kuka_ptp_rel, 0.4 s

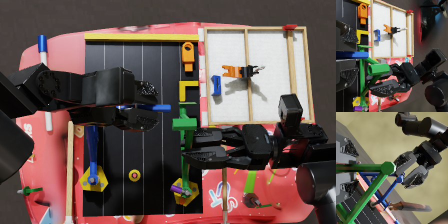R joints -7 -26 17 -69 -32 13 85, 329 -91 132, 0 100 -1, 79 0 -62, 14. L joints -38 37 -53 -109 13 42 -52, 403 -17 191, 0 -70 -71, -100 0 -1, 14. Camera 301 7 858, 14 -8 -99, -1 -100 8

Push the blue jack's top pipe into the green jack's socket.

R: GRIP(0.0)
L: PTP_REL {A1 2.00, A2 1.40, A3 0.48, A4 -3.93, A5 0.41, A6 1.85, A7 1.86}
L: GRIP(0.0)
